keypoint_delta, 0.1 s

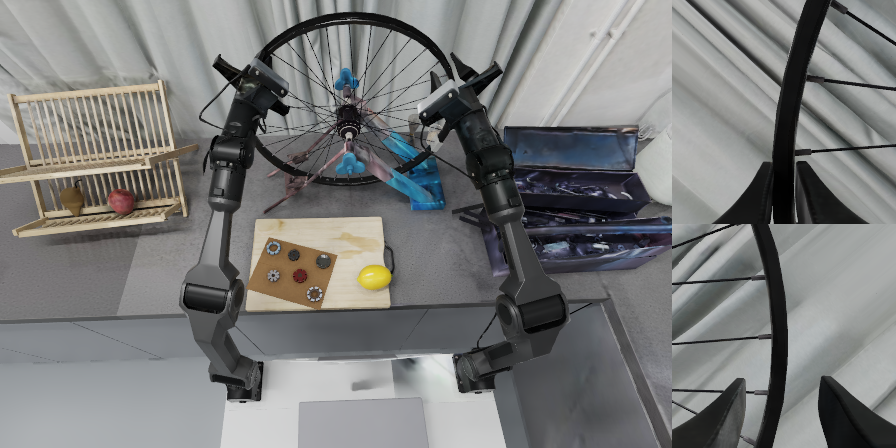R 205 434 606, -23 -17 96, 66 -75 3, 41. L -152 430 636, 18 -16 97, 68 73 0, 11. Camera 904, -1 86 51, 100 2 0

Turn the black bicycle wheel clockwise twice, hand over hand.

R499500499496503500503497501 L498502503491491499505508499
